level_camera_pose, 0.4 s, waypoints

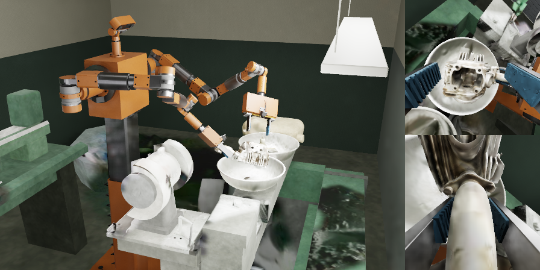R 116 727 1739, 73 66 -18, 13 -39 -91, 40. L 252 624 1772, -11 81 -58, -93 -28 -22, 88. Camera 880, 0 34 94, 100 0 0
R529682685573566482513461409040 L563656693489581442407472478088

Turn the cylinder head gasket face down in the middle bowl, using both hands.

R530684687565574485490489401000 L563656693489580442407471478088
